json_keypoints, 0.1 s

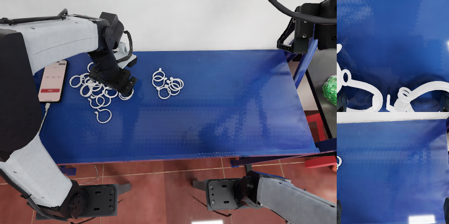R 271 -277 304, 45 0 -89, -2 -100 -1, 98. L 346 141 13, -1 1 -100, -51 -86 0, 91. Camera 51 -1 556, 34 -5 -94, -4 -100 3
{"right": {"points": [216.8, -276.4, 410.8, 272.3, -217.5, 304.3, 269.6, -335.6, 303.1]}, "left": {"points": [346.6, 140.4, 133.2, 317.0, 93.2, 13.1, 374.1, 189.0, 13.2]}}

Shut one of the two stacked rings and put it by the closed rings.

{"right": {"points": [216.7, -276.3, 410.9, 272.2, -217.4, 304.4, 269.5, -335.5, 303.2]}, "left": {"points": [338.4, 130.8, 134.4, 307.1, 80.1, 14.7, 367.5, 181.2, 14.0]}}
